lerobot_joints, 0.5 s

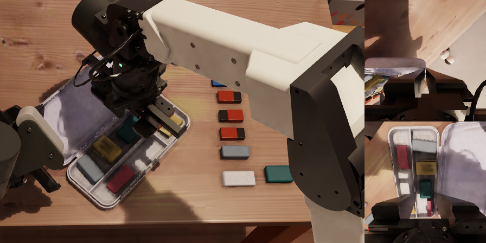R joints 40 123 95 -61 1 84, 310 -34 48, 1 -1 -100, 69 72 0, 37. L joints -44 92 21 43 -22 34, 311 98 74, 84 -28 -46, 53 57 63, 2. Camera -22 4 696, 45 -16 -88, -6 -99 15
{"right_j1.pos": 40.3, "right_j2.pos": 123.1, "right_j3.pos": 94.5, "right_j4.pos": -60.6, "right_j5.pos": 1.4, "right_j6.pos": 84.4, "right_grip.pos": 42, "left_j1.pos": -44.1, "left_j2.pos": 92.2, "left_j3.pos": 21.3, "left_j4.pos": 42.6, "left_j5.pos": -22.4, "left_j6.pos": 33.7, "left_grip.pos": 2}

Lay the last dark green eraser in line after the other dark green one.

{"right_j1.pos": 39.5, "right_j2.pos": 125.1, "right_j3.pos": 91.7, "right_j4.pos": -55.7, "right_j5.pos": 0.9, "right_j6.pos": 82.0, "right_grip.pos": 42, "left_j1.pos": -44.1, "left_j2.pos": 92.2, "left_j3.pos": 21.3, "left_j4.pos": 42.6, "left_j5.pos": -22.4, "left_j6.pos": 33.7, "left_grip.pos": 0}
